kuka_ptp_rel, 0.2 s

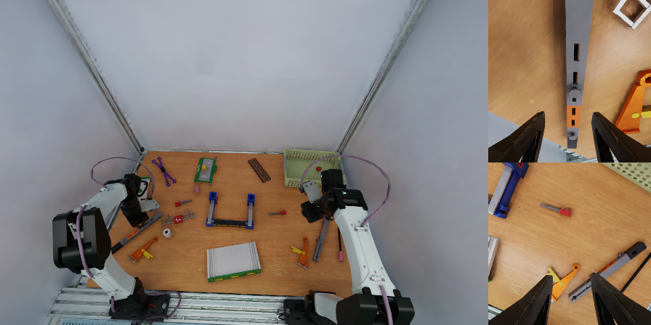R joints -2 78 75 -69 -9 -26, 290 -289 203, 32 15 -94, 43 -90 0, 37. L joints 13 103 70 -62 -10 56, 283 401 59, -13 16 -98, -69 -73 -2, 45. Camera -51 -64 895, 63 2 -77, 3 -100 0

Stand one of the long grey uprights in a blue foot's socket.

R: PTP_REL {A1 -0.02, A2 0.04, A3 0.09, A4 -0.15, A5 -0.03, A6 -0.04}
R: GRIP(37.6)
L: PTP_REL {A1 -0.14, A2 -0.13, A3 -0.30, A4 0.18, A5 -0.15, A6 -0.16}
L: GRIP(43.7)
